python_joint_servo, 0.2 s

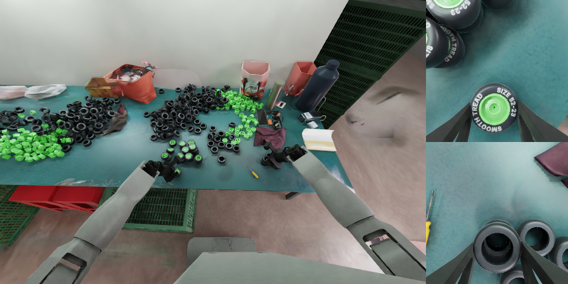R joints -11 -36 27 79 1 -39 43, 569 -272 50, 29 33 -90, 74 -67 -1, 50. L joints 2 40 -26 -85 -1 33 42, 500 277 29, 28 -36 -89, -80 -60 0, 50. Torso joints -193. Base. Head 0 56. Camera 162 60 867, 55 0 -83, 0 -100 0
right.servo_j([-0.184, -0.623, 0.464, 1.381, 0.024, -0.677, 0.749])
right.gripper.move(0.050)
left.servo_j([0.032, 0.697, -0.447, -1.490, -0.010, 0.576, 0.725])
left.gripper.move(0.050)
torso.move(-0.193)
base.move(0.000, 0.000, 0.000)
head.move(0.000, 0.979)

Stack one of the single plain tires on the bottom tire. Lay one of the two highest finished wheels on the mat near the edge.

right.servo_j([-0.187, -0.618, 0.464, 1.367, 0.024, -0.670, 0.745])
right.gripper.move(0.009)
left.gripper.move(0.008)
